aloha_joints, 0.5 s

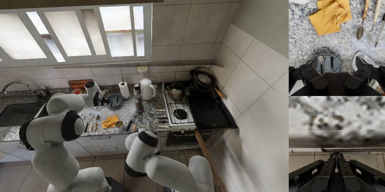R joints 78 59 -38 -132 -32 203 44, 412 2 88, 41 2 -91, 6 -100 0, 1. L joints 13 13 -8 -123 3 147 131, 615 363 389, 21 2 -98, -12 99 0, 85. Camera -67 -49 1268, 67 3 -75, 1 -100 -3
[0.225, 0.225, -0.134, -2.139, 0.061, 2.568, 2.283, 1.00, 1.369, 1.031, -0.667, -2.311, -0.567, 3.544, 0.766, 0.01]

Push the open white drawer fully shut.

[0.224, 0.225, -0.134, -2.139, 0.061, 2.568, 2.283, 1.00, 1.329, 1.009, -0.655, -2.298, -0.591, 3.519, 0.747, 0.00]
